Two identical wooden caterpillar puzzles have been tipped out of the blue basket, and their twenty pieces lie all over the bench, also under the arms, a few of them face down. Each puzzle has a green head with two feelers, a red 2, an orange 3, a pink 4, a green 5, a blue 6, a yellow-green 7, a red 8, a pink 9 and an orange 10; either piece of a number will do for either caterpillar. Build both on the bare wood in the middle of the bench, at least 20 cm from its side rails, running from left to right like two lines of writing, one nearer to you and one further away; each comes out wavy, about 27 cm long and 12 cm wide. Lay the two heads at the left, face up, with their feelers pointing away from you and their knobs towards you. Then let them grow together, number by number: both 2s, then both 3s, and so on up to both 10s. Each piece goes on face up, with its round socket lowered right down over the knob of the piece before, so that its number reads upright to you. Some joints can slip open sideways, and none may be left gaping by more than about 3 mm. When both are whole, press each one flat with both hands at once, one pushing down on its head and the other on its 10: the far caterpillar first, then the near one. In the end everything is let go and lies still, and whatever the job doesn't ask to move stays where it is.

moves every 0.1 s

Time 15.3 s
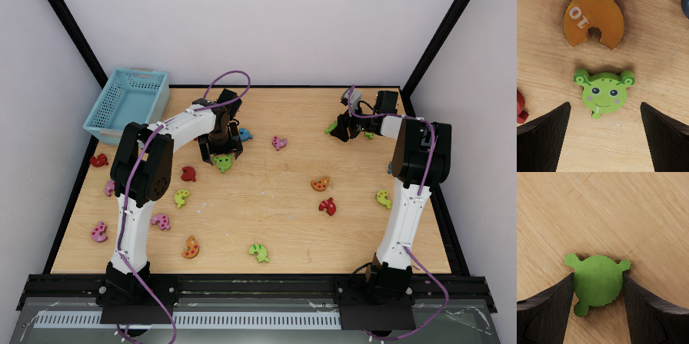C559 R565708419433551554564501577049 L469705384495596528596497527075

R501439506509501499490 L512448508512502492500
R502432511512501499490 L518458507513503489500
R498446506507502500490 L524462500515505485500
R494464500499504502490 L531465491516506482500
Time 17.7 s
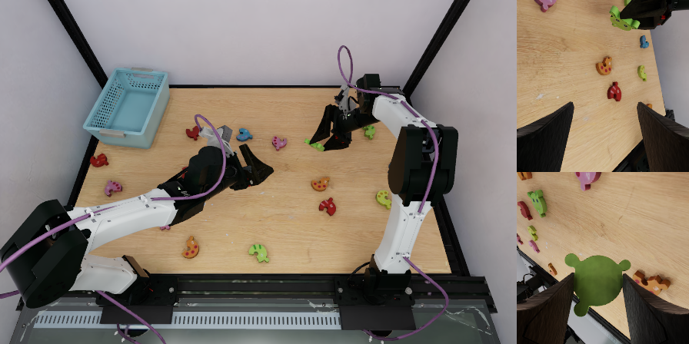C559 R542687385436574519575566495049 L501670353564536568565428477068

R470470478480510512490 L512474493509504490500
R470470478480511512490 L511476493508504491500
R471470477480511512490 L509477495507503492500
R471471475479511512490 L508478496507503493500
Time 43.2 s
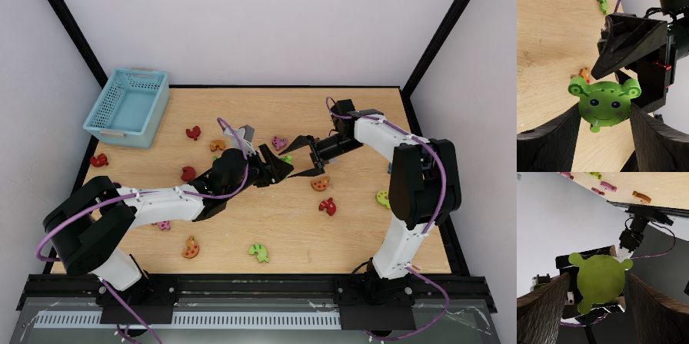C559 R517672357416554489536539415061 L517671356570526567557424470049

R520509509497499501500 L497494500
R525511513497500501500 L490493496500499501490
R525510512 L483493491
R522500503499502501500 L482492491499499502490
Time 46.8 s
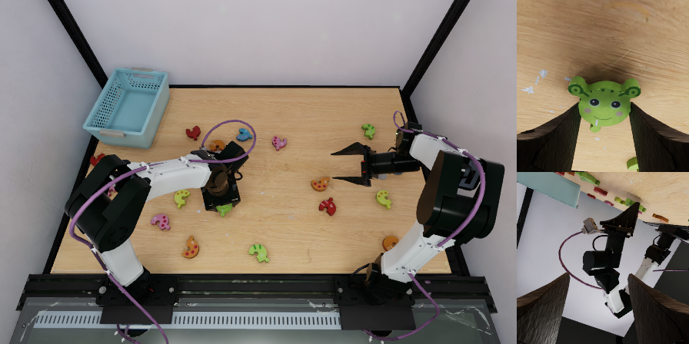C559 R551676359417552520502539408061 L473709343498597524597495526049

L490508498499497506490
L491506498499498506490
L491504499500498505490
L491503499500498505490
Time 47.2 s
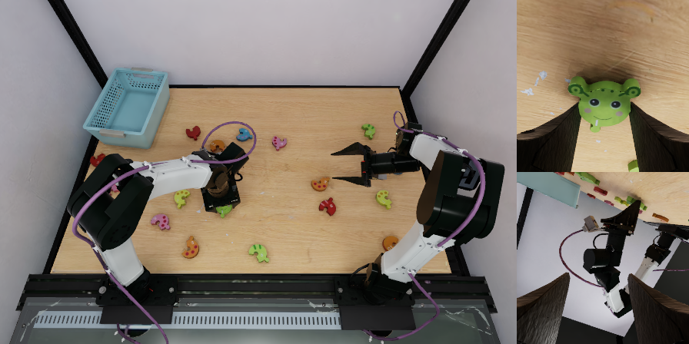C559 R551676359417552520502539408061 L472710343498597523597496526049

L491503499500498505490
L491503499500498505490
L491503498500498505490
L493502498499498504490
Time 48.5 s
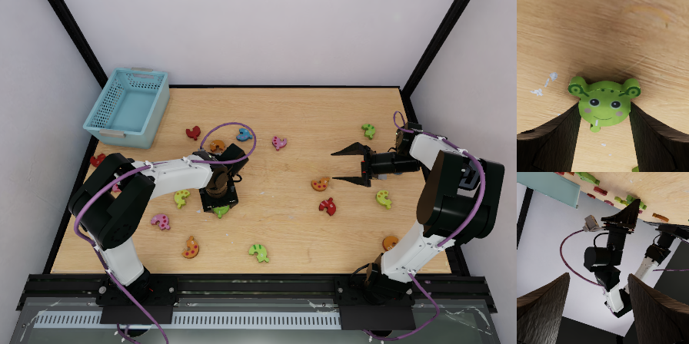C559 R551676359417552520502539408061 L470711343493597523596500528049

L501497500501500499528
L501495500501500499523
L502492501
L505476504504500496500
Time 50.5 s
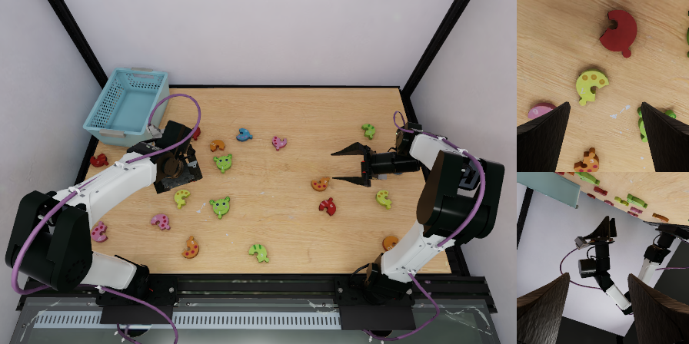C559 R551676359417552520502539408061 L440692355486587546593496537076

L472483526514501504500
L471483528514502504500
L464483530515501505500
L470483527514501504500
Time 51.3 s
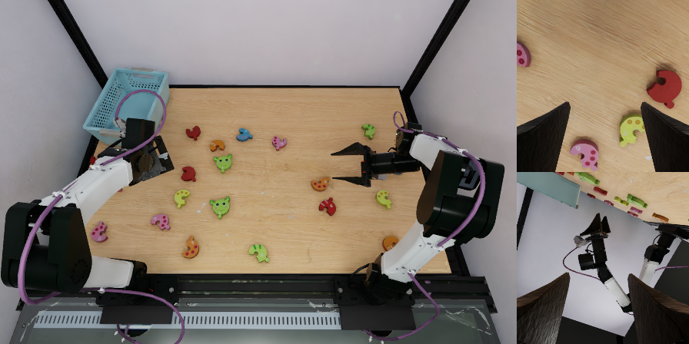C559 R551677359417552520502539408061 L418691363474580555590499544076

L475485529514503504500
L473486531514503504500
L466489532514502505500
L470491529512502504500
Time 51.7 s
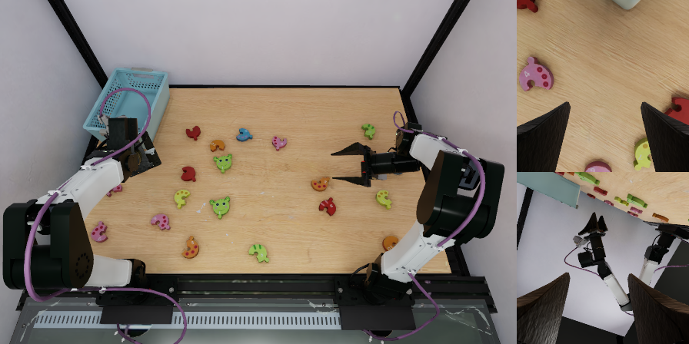C559 R551677359417552520502539408061 L408690368469575559588499547076

L471493529512503504500
L470493530513503505500
L463493532514502506500
L470492528513502505500
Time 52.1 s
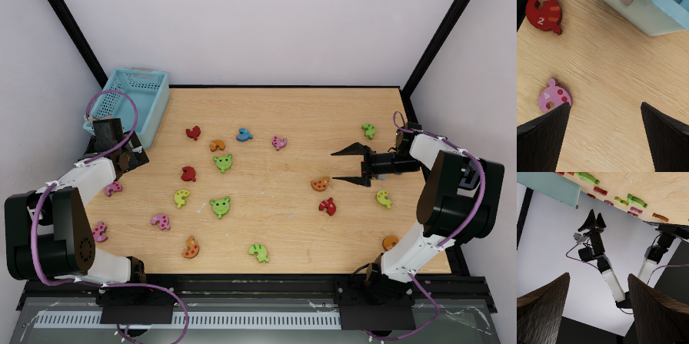C559 R551677359417552520502539408061 L397693371464571561586500550076

L470490530513502505500
L468489532514502506500
L465490532514502506500
L462492533514501507500
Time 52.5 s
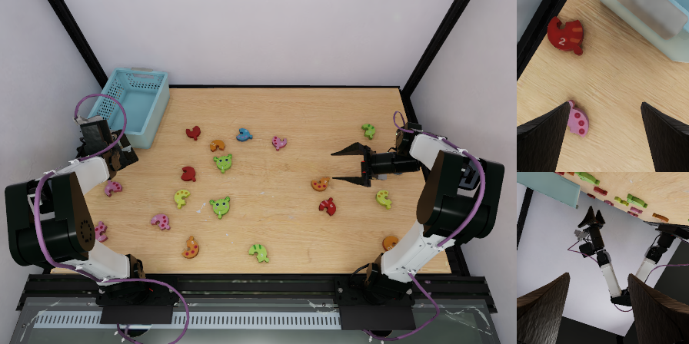C559 R551677359417552520502539408061 L388695374461568562585501553076

L461491535514502507500
L472486533514503506500
L472483533514503506500
L472477536516503507500
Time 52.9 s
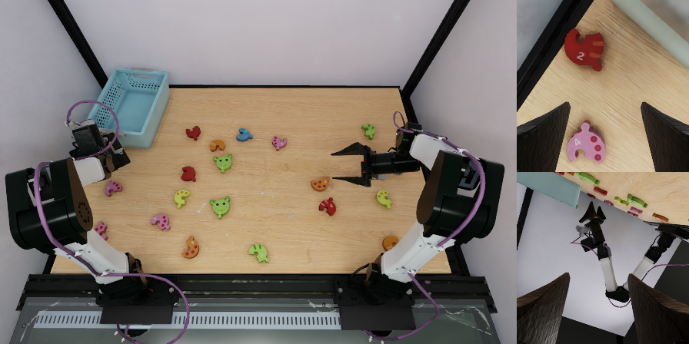C559 R551677359417552520502539408061 L379701375457567561582502557076

L470477536516502508500
L469479534515502508500
L478477530513503507500
L480475530513503507500
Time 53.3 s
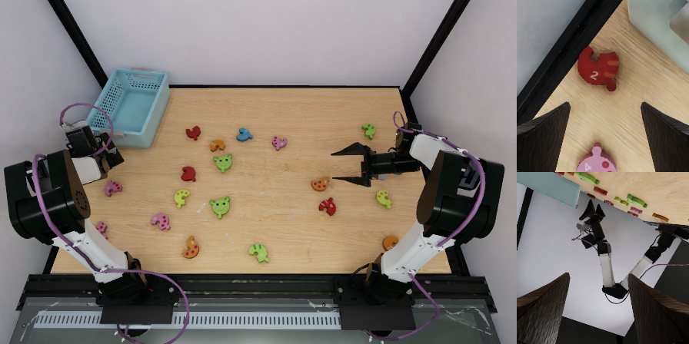C559 R551677359417552520502539408061 L372703378454563562581502559076

L481474530513503507500
L483475528513503507500
L483477526512503506500
L484477525512504506500
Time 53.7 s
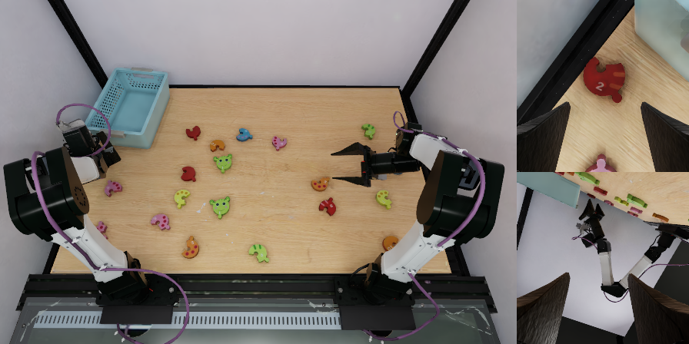C559 R551677359417552520502539408061 L369703379452561563580501560076

L485476525511504506500
L485477525511504506500
L485476526511503506500
L487476526511504506500
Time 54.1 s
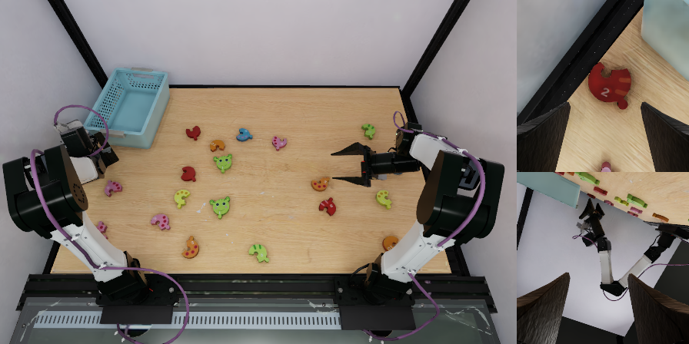C559 R551677359417552520502539408061 L366704380451560563580501561076

L487476525511504506500
L487476524511504506500
L488475524510504506500
L490475523510504506500
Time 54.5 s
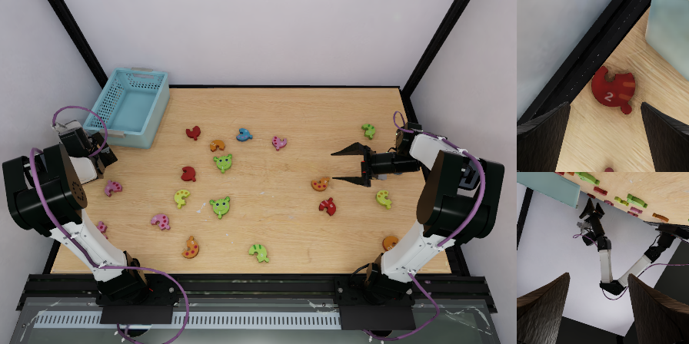C559 R551677359417552520502539408061 L365705380451560563579501561076

L491474523510504506500
L492475523510504506500
L492475522510504505500
L492475522510504505500
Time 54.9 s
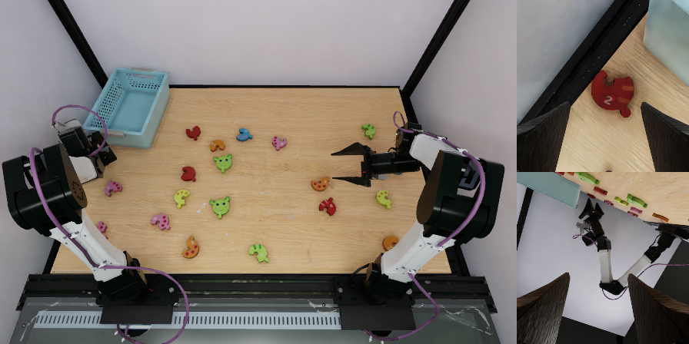C559 R551677359417552520502539408061 L364704381451558565580501560076

L493477520509503505500
L495483514507502504500
L498491508504502502500
L500497503
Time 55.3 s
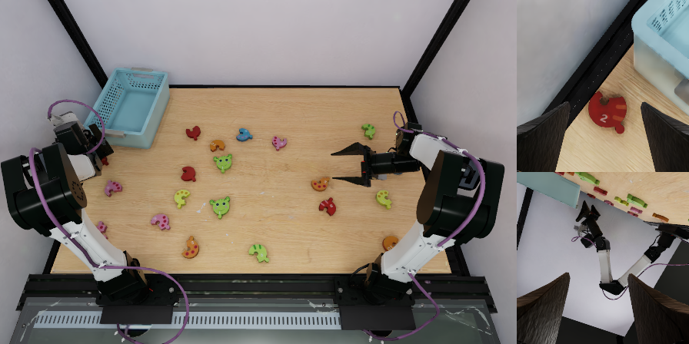C559 R551677359417552520502539408061 L363699386450551570581500558076

hold
hold
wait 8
L503510499
L506517499
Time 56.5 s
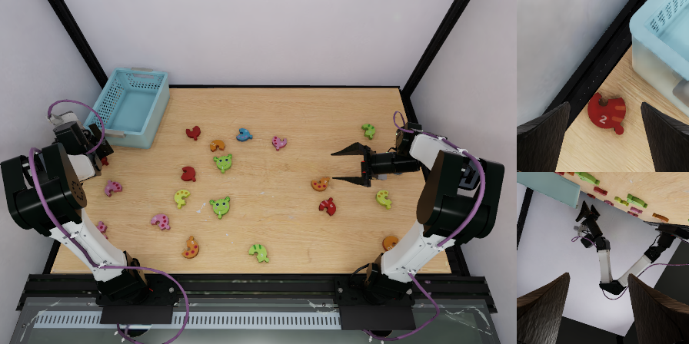C559 R551677359417552520502539408062 L363699386451551570582500558076

L506518499
L505518498
L503516497
L504514497
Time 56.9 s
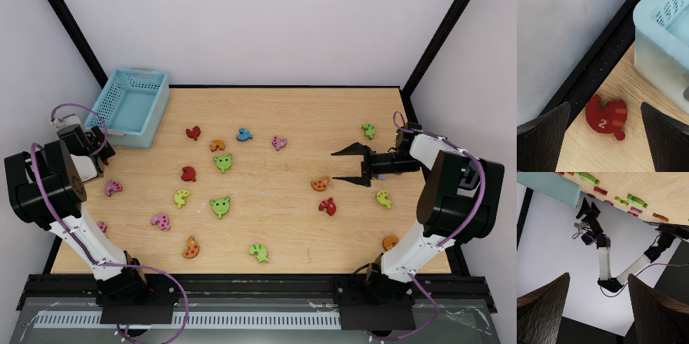C559 R551677359417552520502539408062 L362703387451551570582500558076

L504516496
L505515496
L505513496
L506514495
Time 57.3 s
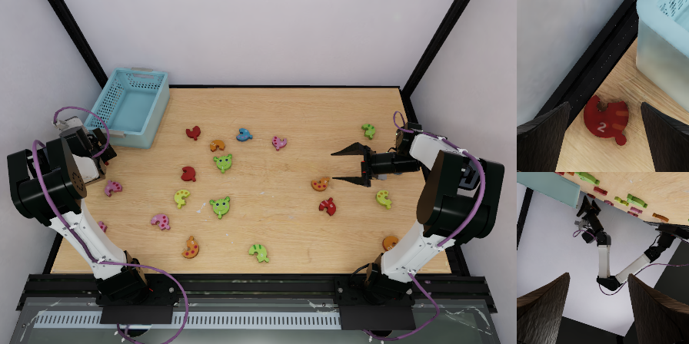C559 R551677359417552520502539408062 L362706387451551570582500558076

L506514495
L506513494
L506513493
L506513493
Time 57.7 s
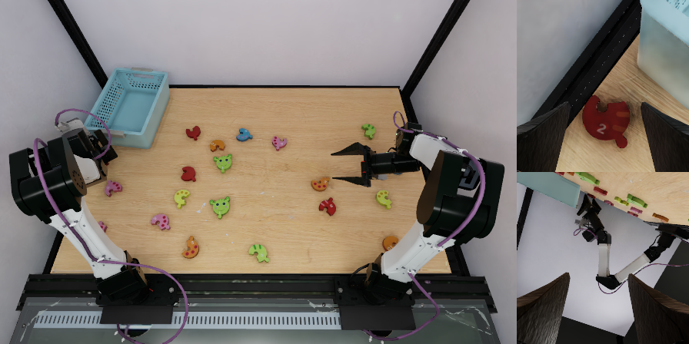C559 R551677359417552520502539408062 L362707388451551571582499558076

L506511494
L507510494
L507509493
L507508493
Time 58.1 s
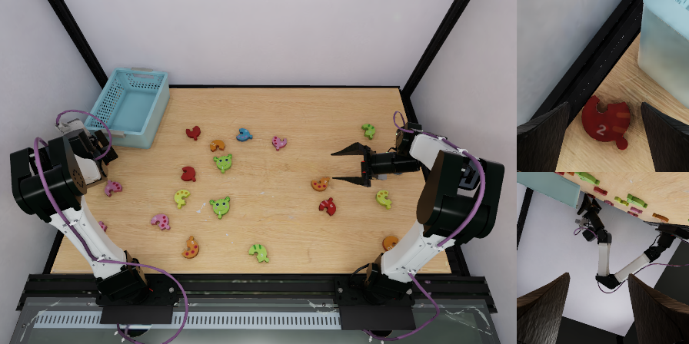C559 R551677359417552520502539408062 L362708388450550571582499558076

L506508493
L506508493
L505507494
L503503497
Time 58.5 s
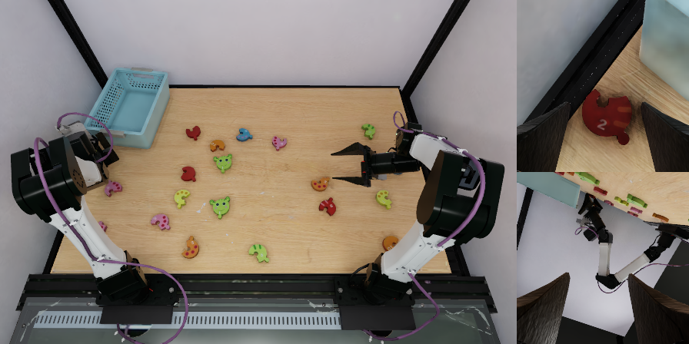C559 R551677359417552520502539408062 L362709386450551571582499558076

L503503498
L503503498
L503503498
L502503498
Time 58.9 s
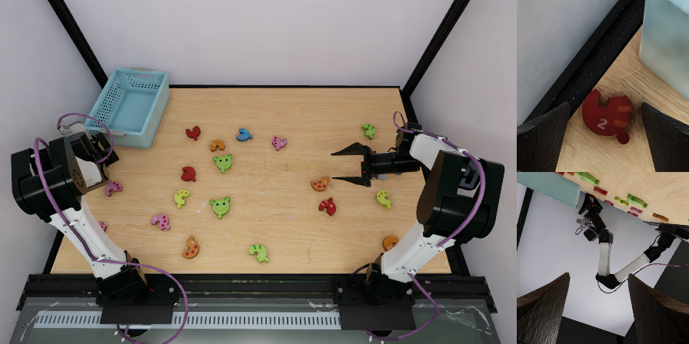C559 R551677359417552520502539408062 L362709386450550571582499558076

L502503498
L502503498
L502503498
L502503498
L502502498
L502502498
L502502499
L502502499498500499460
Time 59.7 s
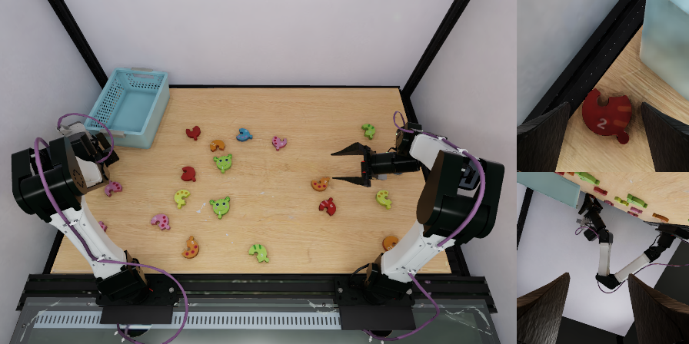C559 R551677359417552520502539408062 L363709386450550571581499558070

L502502498498500499460
L501502498498500499472
L501502498498501499488
L501502498498501499488
L501502498498500499488
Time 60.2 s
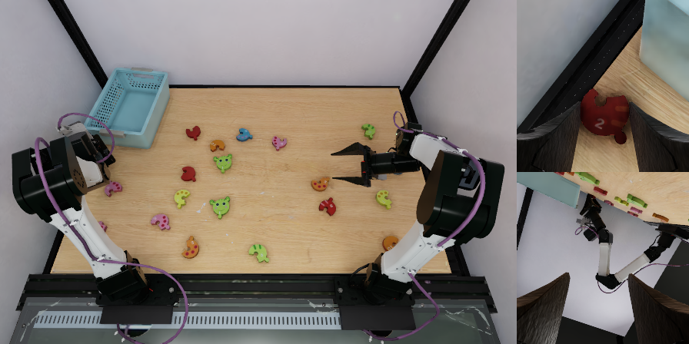C559 R551677359417552520502539408062 L363709386449550570581500559049

L501503498
L501503498
L501497498
L501492497498500499490
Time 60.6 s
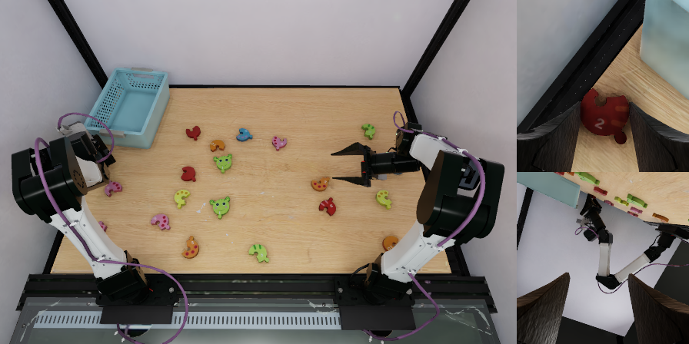C559 R551677359417552520502539408062 L363709386450552569581500559049

L500473500500500500490
L497454505504500502490
L495444510507500504490
L492434517513500506490
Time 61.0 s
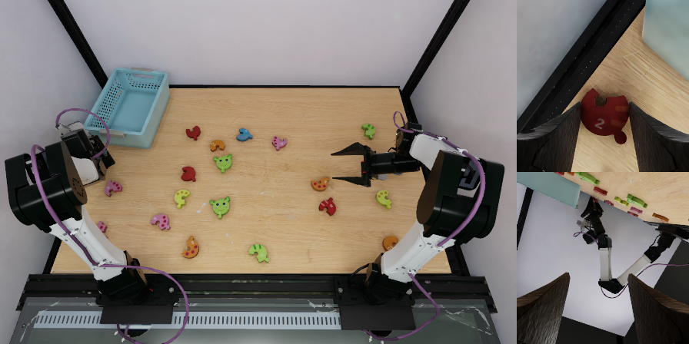C559 R551677359417552520502539408062 L365706381452559565581501559049

L498441515514499507490
L506454509513498506490
L518462500511498506490
L526469491510496504490
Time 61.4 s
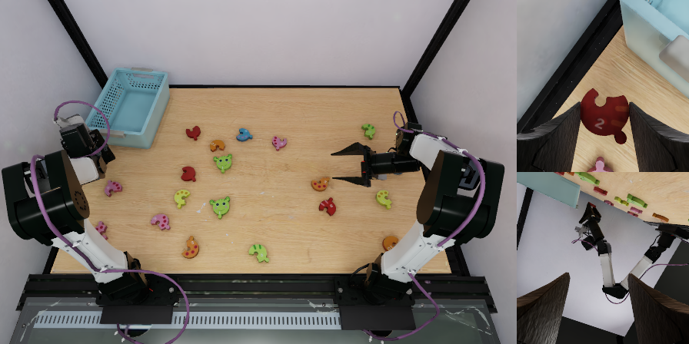C559 R551677359417552520502539408062 L369699381452556568582501557049

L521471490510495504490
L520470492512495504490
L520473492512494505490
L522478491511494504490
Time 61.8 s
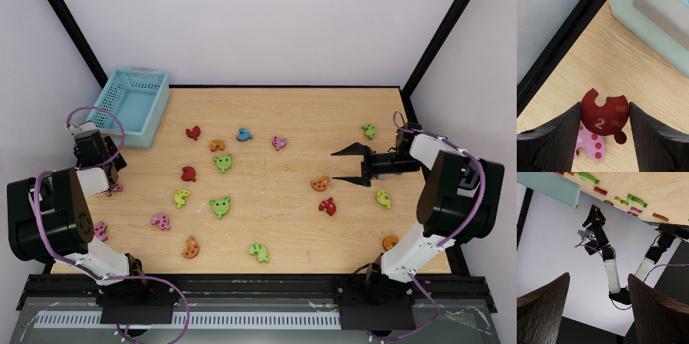C559 R551677359417552520502539408062 L380697374452557567582502557049

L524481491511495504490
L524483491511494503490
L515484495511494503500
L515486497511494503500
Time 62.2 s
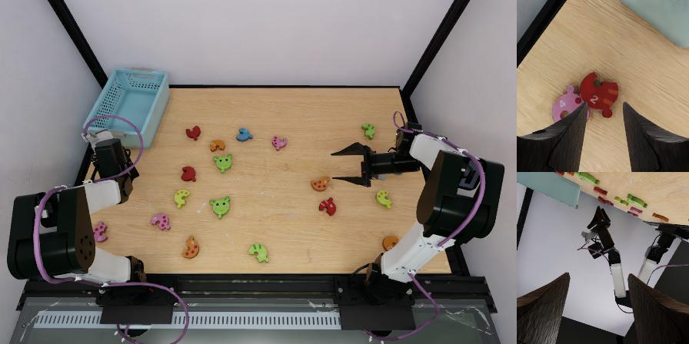C559 R551677359417552520502539408062 L391699367453558567583504556037

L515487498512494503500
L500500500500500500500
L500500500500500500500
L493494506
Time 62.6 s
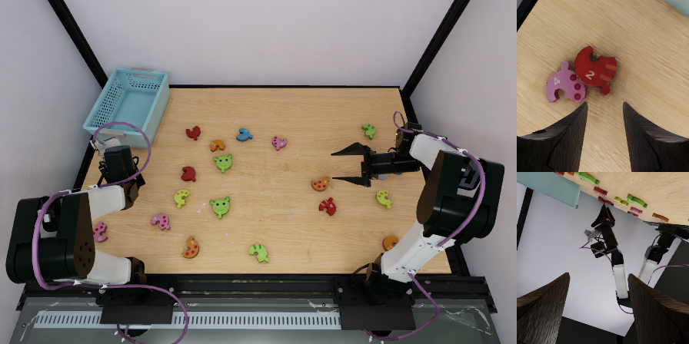C559 R551677359417552520502539408062 L396703361453563562583507555037

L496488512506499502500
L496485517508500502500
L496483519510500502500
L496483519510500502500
